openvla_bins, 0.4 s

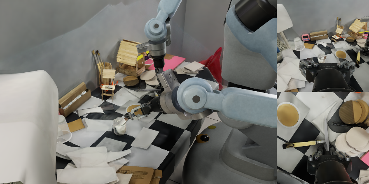R 111 -14 1339, 14 83 54, -9 -53 84, 32. L -10 62 989, -54 18 82, 74 -37 56, 104. Camera 713, 0 -85 -53

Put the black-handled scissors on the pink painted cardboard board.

125 120 121 128 128 128 0 128 128 128 128 128 128 255
